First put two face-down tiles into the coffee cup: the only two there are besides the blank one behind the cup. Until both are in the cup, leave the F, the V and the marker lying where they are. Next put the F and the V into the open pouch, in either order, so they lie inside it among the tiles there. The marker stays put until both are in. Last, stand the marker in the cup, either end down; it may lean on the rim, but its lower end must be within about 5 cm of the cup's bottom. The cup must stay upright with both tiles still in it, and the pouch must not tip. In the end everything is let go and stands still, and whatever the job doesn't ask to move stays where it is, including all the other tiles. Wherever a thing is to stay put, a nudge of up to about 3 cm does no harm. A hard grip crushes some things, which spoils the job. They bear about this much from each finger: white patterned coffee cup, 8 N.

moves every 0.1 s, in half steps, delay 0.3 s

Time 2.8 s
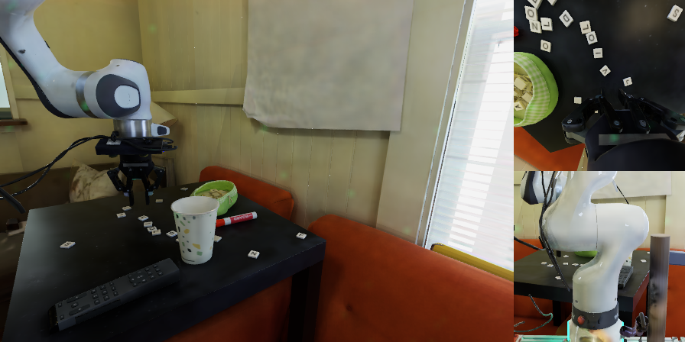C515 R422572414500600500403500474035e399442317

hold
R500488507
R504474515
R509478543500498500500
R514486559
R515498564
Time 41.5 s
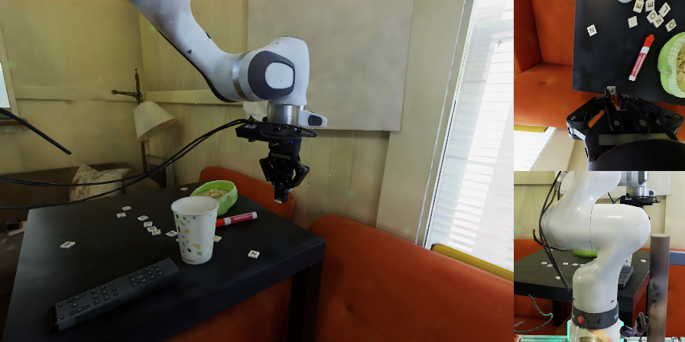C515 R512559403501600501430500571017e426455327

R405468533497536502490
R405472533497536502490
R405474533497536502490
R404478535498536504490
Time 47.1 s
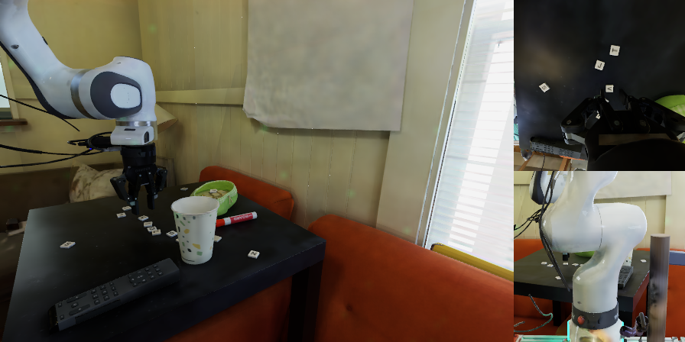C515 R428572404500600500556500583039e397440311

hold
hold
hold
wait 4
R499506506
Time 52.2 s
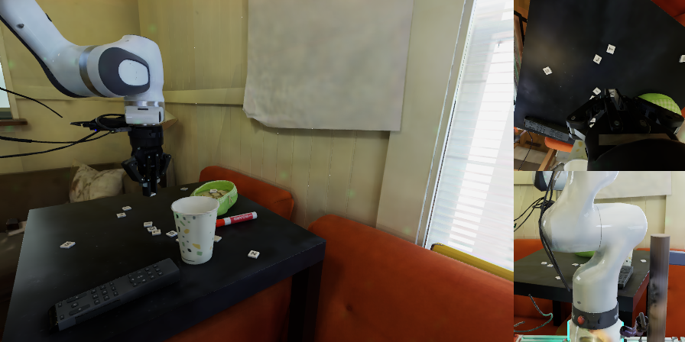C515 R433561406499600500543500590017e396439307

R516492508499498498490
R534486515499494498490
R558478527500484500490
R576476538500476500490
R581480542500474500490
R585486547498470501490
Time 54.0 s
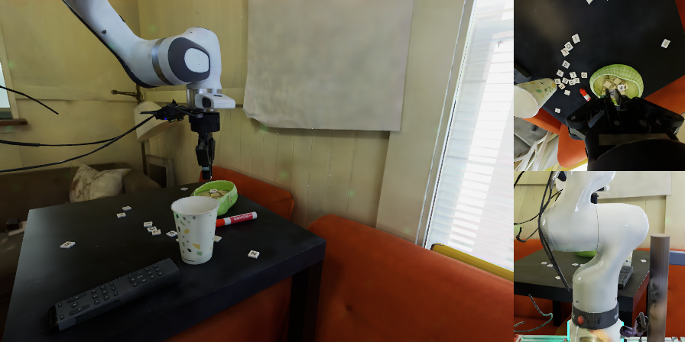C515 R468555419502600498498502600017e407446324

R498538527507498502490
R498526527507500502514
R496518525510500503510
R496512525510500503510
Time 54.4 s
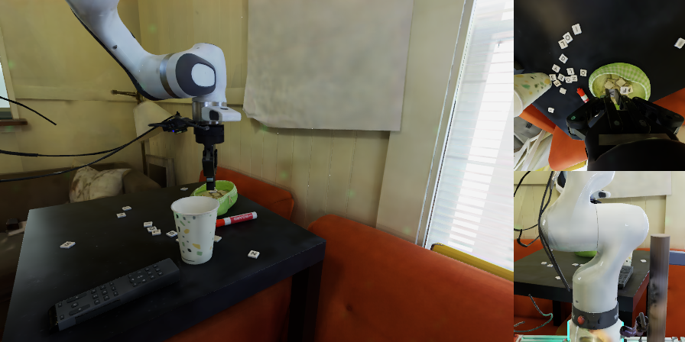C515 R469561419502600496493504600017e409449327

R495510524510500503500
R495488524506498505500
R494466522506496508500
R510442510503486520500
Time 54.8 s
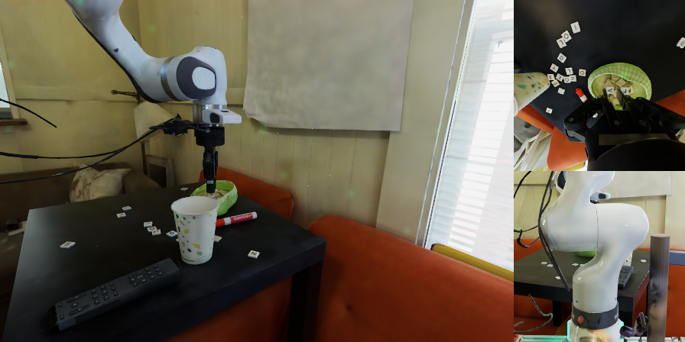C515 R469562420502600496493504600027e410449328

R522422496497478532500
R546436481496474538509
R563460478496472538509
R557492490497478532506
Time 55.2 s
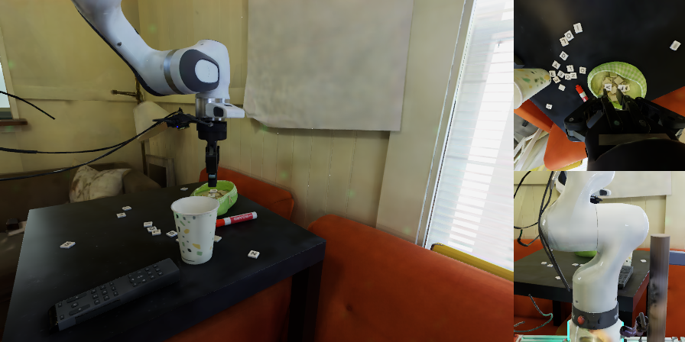C515 R470555419496600495486505599027e411449328

R556530495496478531500
R556554498494476532500
R545556507496478528500
R546566508496478531500
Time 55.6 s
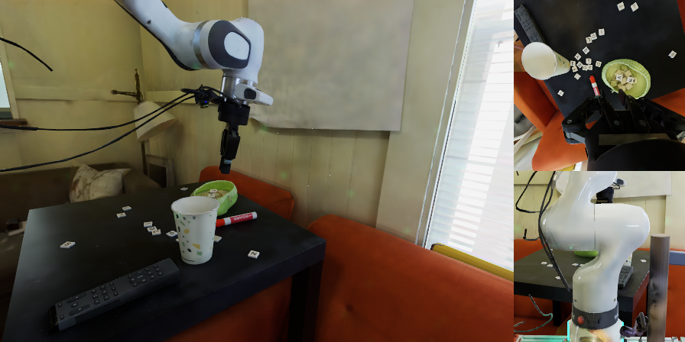C515 R480547411482598489473506596036e418453329

R542568509498478531500
R538568511497480530500
R534566515499484526500
R526560521501488522500
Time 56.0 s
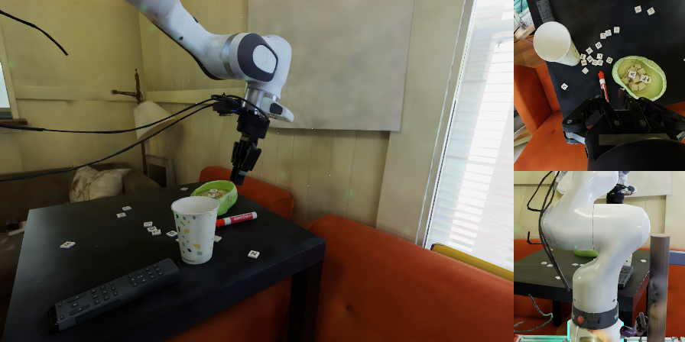C515 R488555406470593480460507591036e428464335

R518552524503490518500
R511542524504492515500
R508536524504494512500
R504532522503496510500
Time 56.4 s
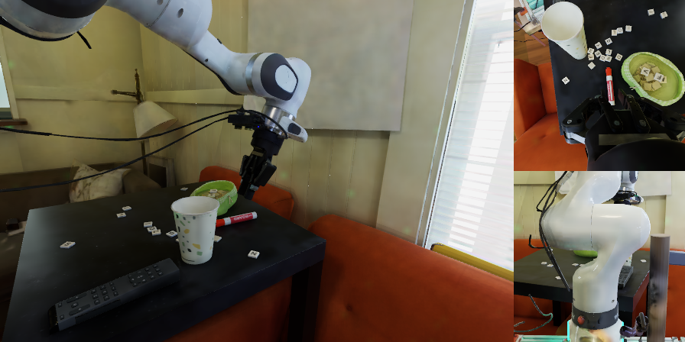C515 R493562404463589475452505588036e436473339

R504530519504498509500
R504530519504498509500
R505532516504496509500
R503528518504498509500
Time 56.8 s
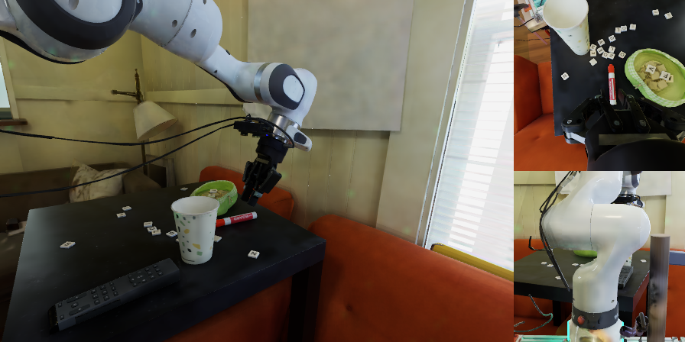C515 R494565404461588473450504586036e439479341

R499524518505500506500
R497520520504500505500
R494516519504502505500
R494514519505502504500
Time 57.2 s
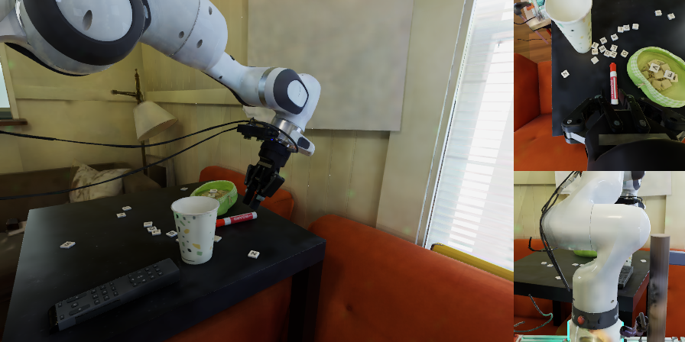C515 R495566404459587472448503585036e440482342

R494516519505502504500
R495516516
R497512512
R499508508
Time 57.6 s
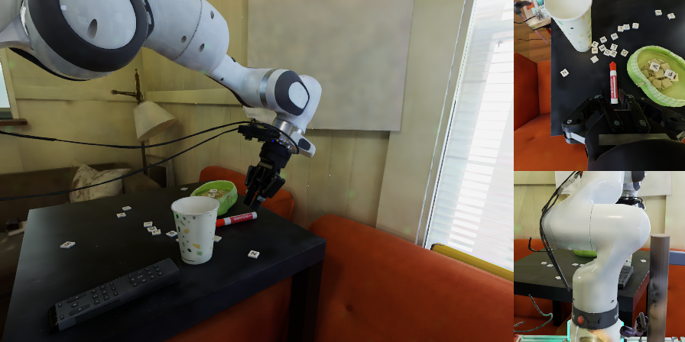C515 R495567405459587472448502585036e441484342

R502502506
R502500503
hold
hold
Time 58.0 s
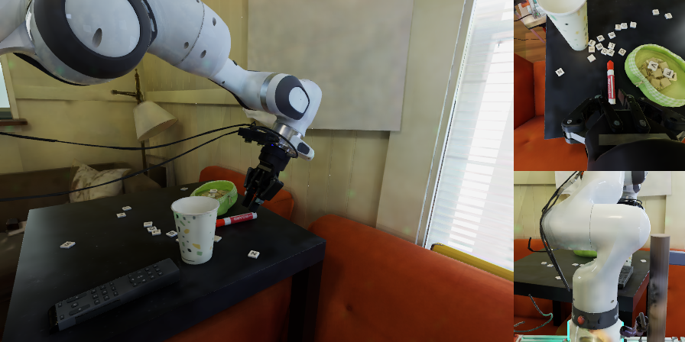C515 R495569406457586474448501586036e442485343

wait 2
R498506504
R498510507
R496512508
R496516505
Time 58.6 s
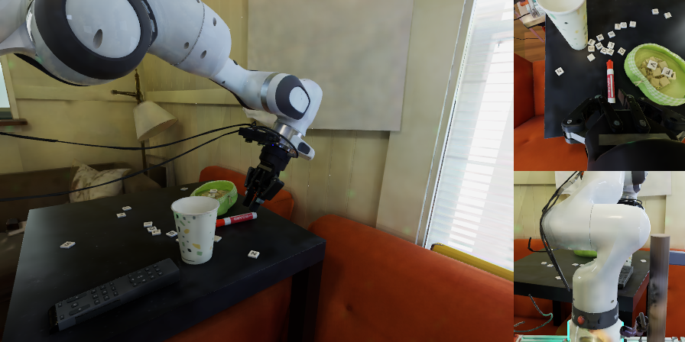C515 R495569407457587474449500586036e442485343

R498520504
R500522503
R500522503
R500522503
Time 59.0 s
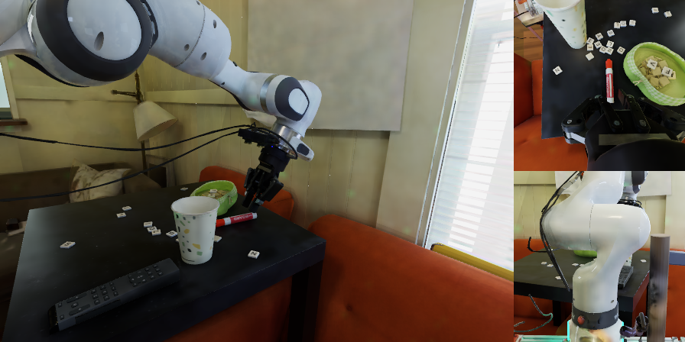C515 R494570407457587474448500586036e442486343

R500522503
R498518501
R498516501
R498516501
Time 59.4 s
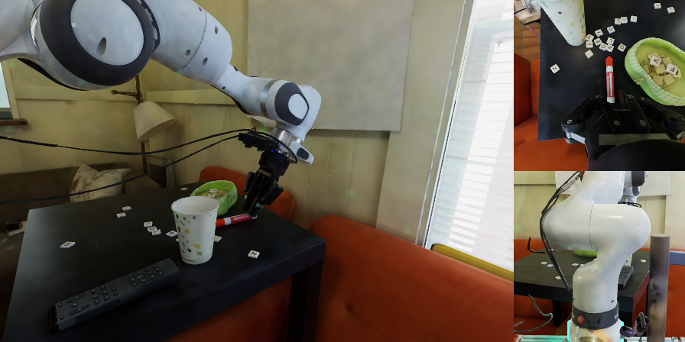C515 R495573408457587474448500586036e442487343

R500516503
R500516503
R501516502
R501514502
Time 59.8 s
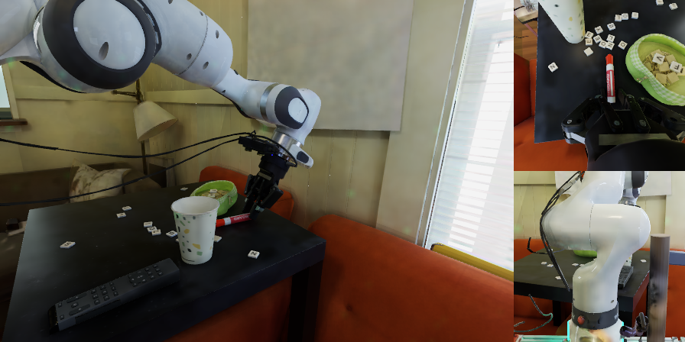C515 R495575408457587474449500586036e442488344

R502514503
R502514503
R502516503
R504520505
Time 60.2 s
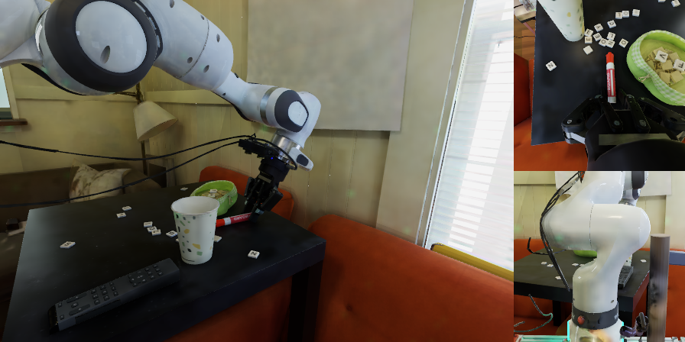C515 R495576408457587474449500586036e443489344

R504524505
R504526505
R500500500
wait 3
R500502500500500500488
R500502500500500500488
R500502500500500500468
R497504500500500500476
R497480500500500500478
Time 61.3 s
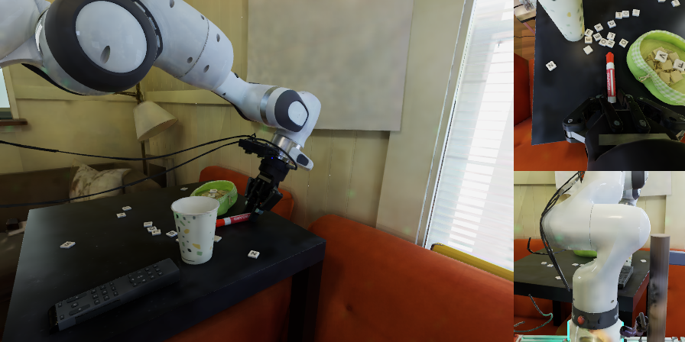C515 R495576408457587474449500586024e443489344

R497456500500500500483
R498416497502508486483
R495380494504516472483
R491356484503522460490
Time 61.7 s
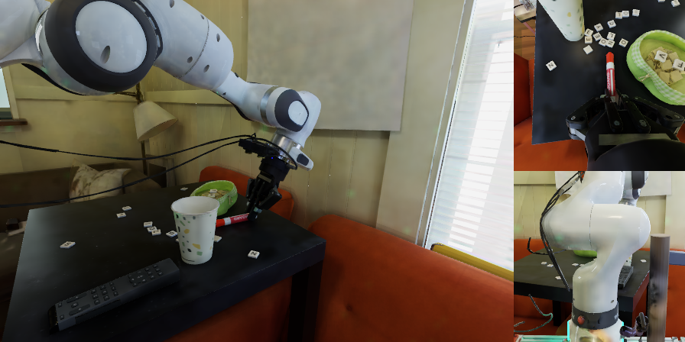C515 R495576408458587475449500586017e442486343

R480346470503526453490
R471350452501526452490
R466362438500526450490
R464374425499526451490
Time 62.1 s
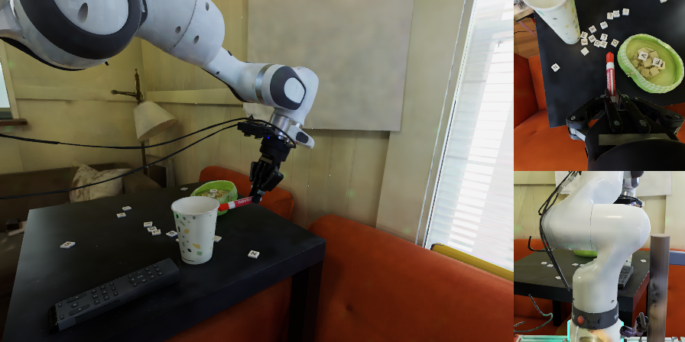C515 R498559412470594483457502590017e436475339

R463382418500528450490
R462388409503528450490
R460392403503526450490
R463428418502518466490
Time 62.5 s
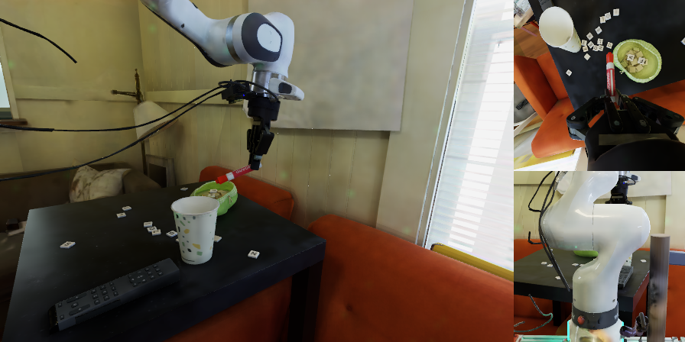C515 R496538409492599488472509596017e421455329

R469462438502510479490
R481490457499504488490
R496504471497502492490
R502506479497502492490
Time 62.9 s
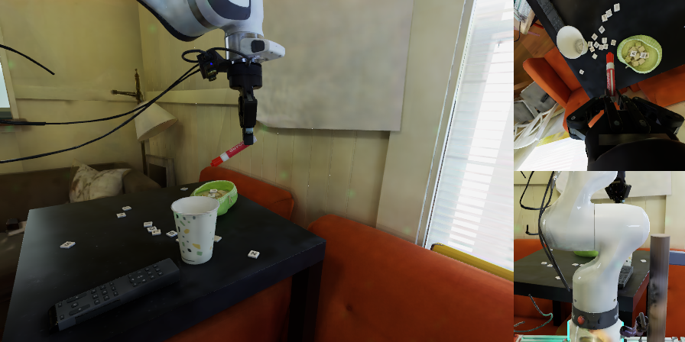C515 R491524400509599491485510598017e410444316

R502502483497500492490
R500496487
R497492490
R498492494
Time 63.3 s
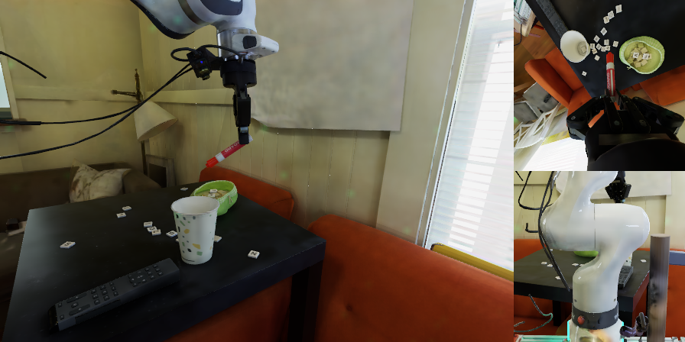C515 R492526398511599490486512598017e408442313

R499494496
hold
hold
R502504503
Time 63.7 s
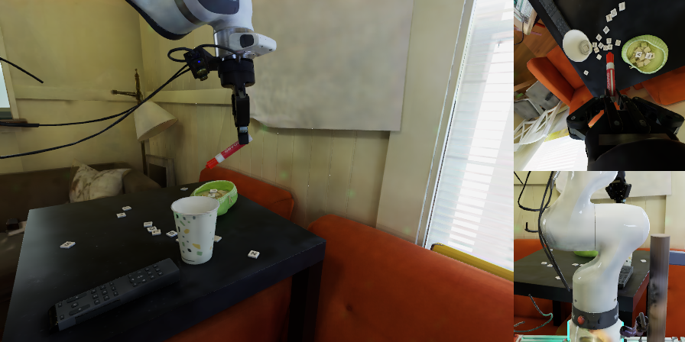C515 R491525396512599490486512598017e407441312

R502502503
R502502503
R502502503
R502502503
R502502503
R502502503
R502502503
R502502503
R502500503
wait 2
R502498503
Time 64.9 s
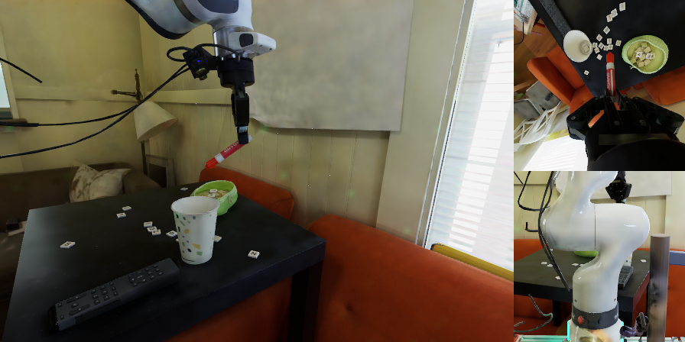C515 R491525396512599490486512598017e406441311

R502498503
R495492484500502497490
R488486464500506493490
R478478437503512480490
R465472414506518471490
R457476419506514475490
R446478411508516471490
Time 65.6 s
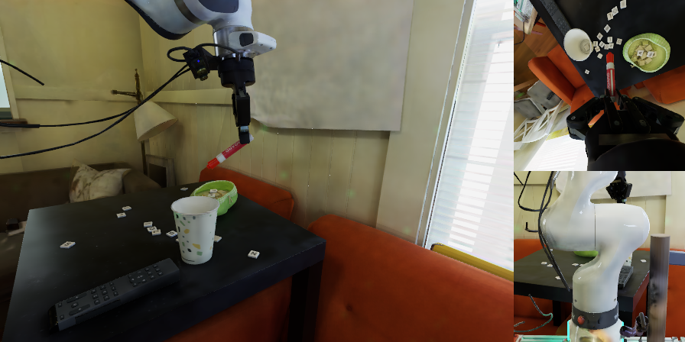C515 R493523393518598488490514599018e404440307

R444482405509518468490
R450490420508514474490
R447498412508514471490
R449500405510516467490
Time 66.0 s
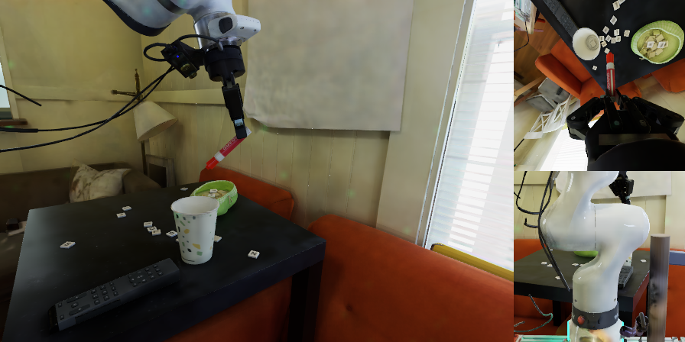C515 R490520384530595488500513599018e398438298

R456504418507514472490
R455524416507516470490
R456540418508520464490
R465540434507516472490
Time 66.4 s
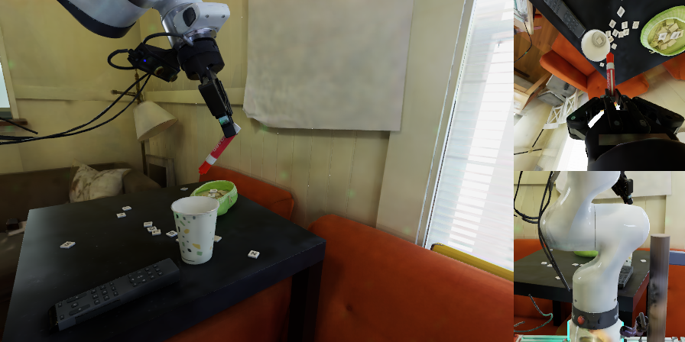C515 R485519374543589487509510599018e390437286

R469560451507514472490
R478572467507514472490
R484562475506512478490
R484572479505508486490
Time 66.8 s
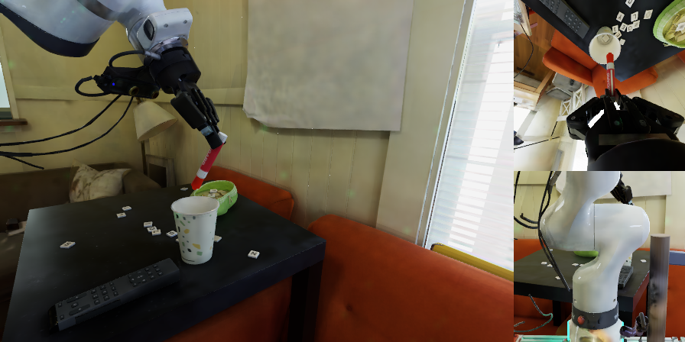C515 R481524367555582485519505598018e383437280

R491574484502504493490
R495576486
R494578489
R494570489
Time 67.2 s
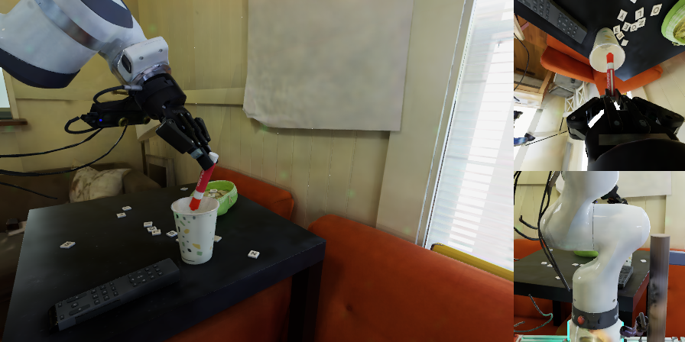C515 R478533366562577485523500597018e382437281

R496562491
R497548490
R497538490
R499524488
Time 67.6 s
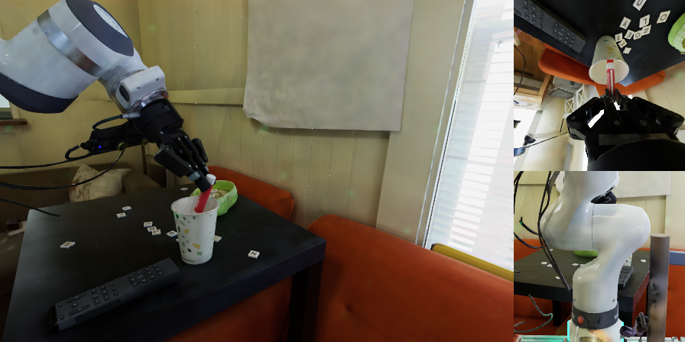C515 R477543366562577485523500597018e384437285

R499514488
R500508487500502500514
R500506487502502499513
R500506487502502499513
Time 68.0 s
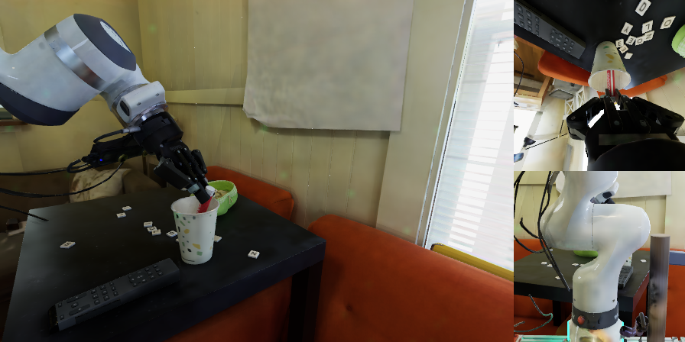C515 R477547366562577485523501597018e386436287

R499506488
R498502491
R498498494
R487476500
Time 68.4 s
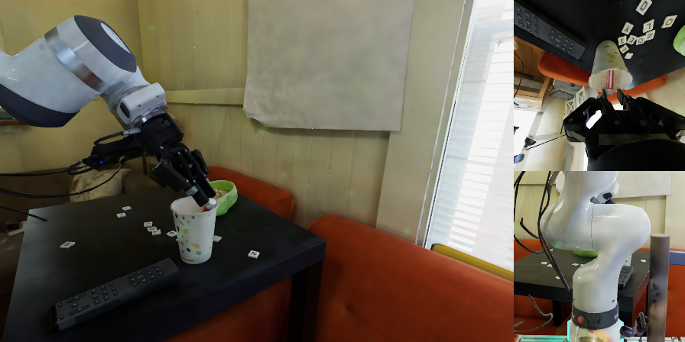C515 R477548365562577485524500597030e385436287

R478456504
R460418507
R445388506
R442360503495500504540
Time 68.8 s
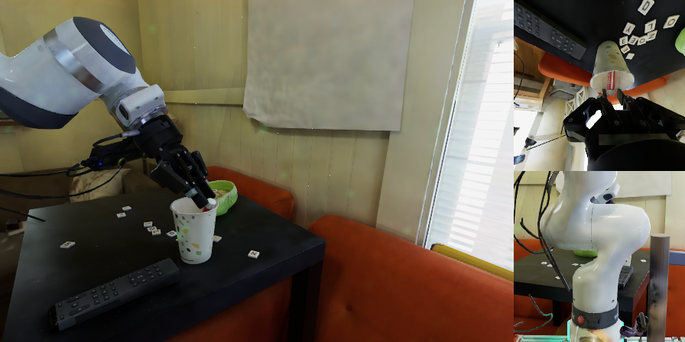C515 R476546366563576486524498597030e383437285

R444344502495498504540
R460384497494498505540
R471434494493498508540
R480478493492500509535
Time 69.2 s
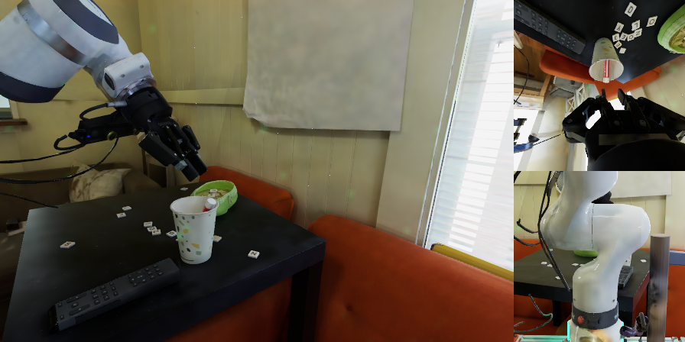C515 R471530368564575486524497597044e378438279

R484500495493500510525
R485506496493500510515
R484506499493500510506
R488502501494500509500
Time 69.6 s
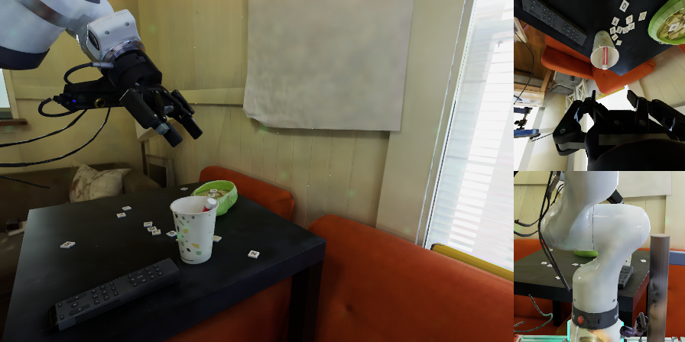C515 R470521367566574487524496597082e374440273

R494498505496500505500
R499498506
hold
hold
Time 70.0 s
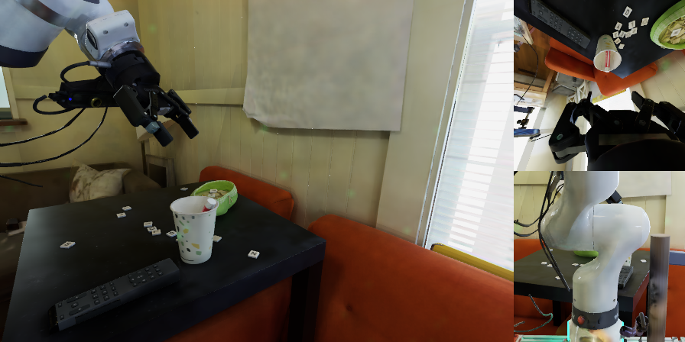C515 R467522367563576485524500597088e374439273

hold
hold
hold
hold
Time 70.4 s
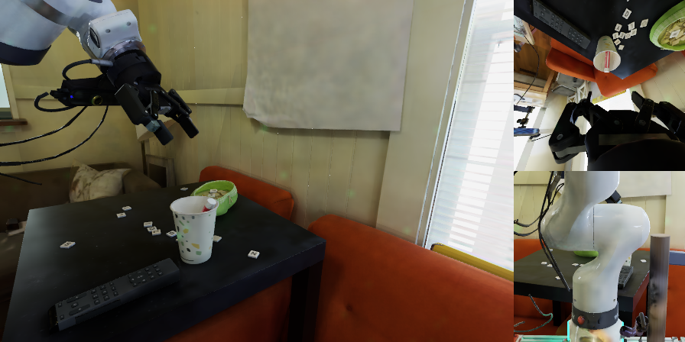C515 R468522367562577484524500597088e375439273

hold
hold
hold
hold
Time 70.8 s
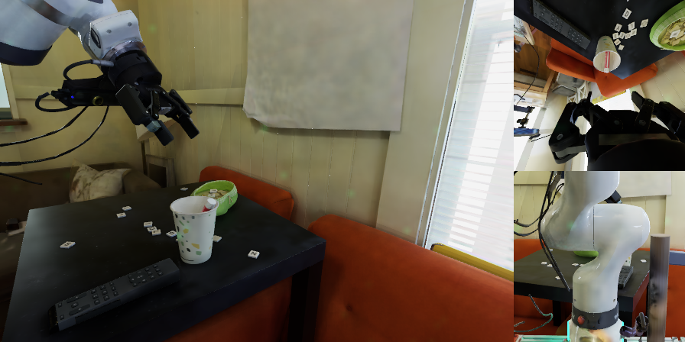C515 R468522367562577484524500597088e375439274

hold
hold
hold
hold
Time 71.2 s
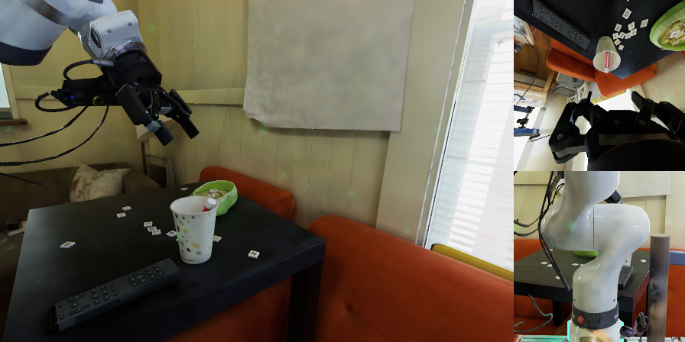C515 R468522367562577484524500597088e375439274

hold
hold
hold
hold
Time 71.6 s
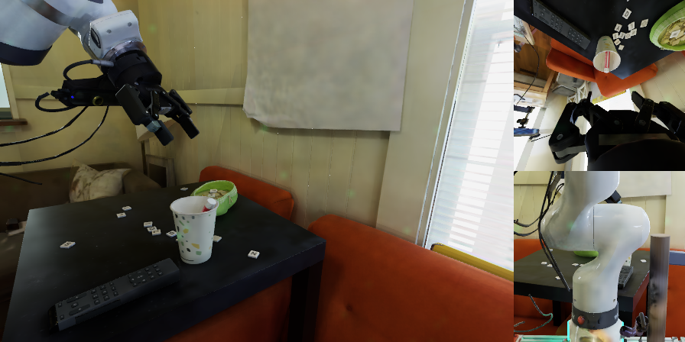C515 R468522367562577484524500597088e375439274

done
